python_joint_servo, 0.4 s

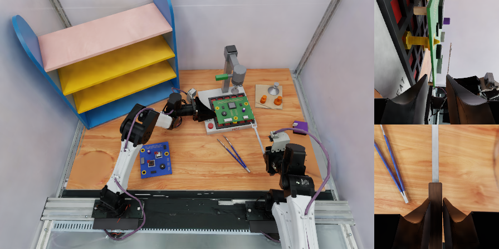R joints -6 21 24 -43 -12 -10, 179 -296 107, 75 13 -65, 17 -99 0, 16. L joints -27 143 83 51 53 -82, 424 -83 71, 18 -98 -10, 2 -10 99, 24. Camera -180 -12 966, 52 4 -85, 2 -100 -4
right.servo_j([-0.110, 0.375, 0.418, -0.753, -0.202, -0.180])
right.gripper.move(0.016)
left.servo_j([-0.473, 2.493, 1.457, 0.888, 0.917, -1.440])
left.gripper.move(0.024)

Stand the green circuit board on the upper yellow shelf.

right.gripper.move(0.000)
left.servo_j([-0.512, 2.543, 1.547, 0.851, 0.882, -1.453])
left.gripper.move(0.021)
